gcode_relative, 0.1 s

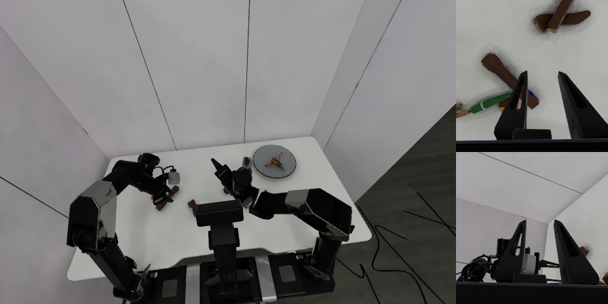R 321 8 251, 88 47 -1, 15 -30 -94, 35. L 285 208 105, 8 -38 -92, -98 -20 -1, 37. Camera -122 -13 809, 66 -4 -75, -10 -99 -3

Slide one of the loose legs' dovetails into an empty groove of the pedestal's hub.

T1 G91 G1 X0.0 Y0.0 Z0.0 A0.0 B0.0 C0.0 S34.4
T2 G91 G1 X1.2 Y-7.2 Z-4.5 A-0.5 B1.6 C-3.5 S35.7
